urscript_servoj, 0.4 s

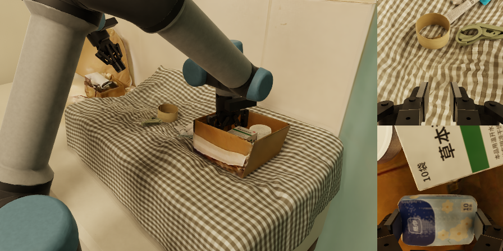R joints -178 -62 99 -126 -95 110, 601 -85 201, -2 -8 -100, -95 31 0, 65. L joints -161 -77 106 -124 -125 81, 527 401 341, 26 -51 -82, -89 -46 0, 22. Camera -44 -591 699, 60 64 -48, 73 -69 0
servoj([-3.1138, -1.0799, 1.7305, -2.1932, -1.6506, 1.9168]) # right
rq_move(60) # right
servoj([-2.8033, -1.3361, 1.8479, -2.1721, -2.1755, 1.4102]) # left
rq_move(190) # left

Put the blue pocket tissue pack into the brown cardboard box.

servoj([-3.1146, -1.0728, 1.7300, -2.1925, -1.6516, 1.9136]) # right
rq_move(180) # right
rq_move(189) # left
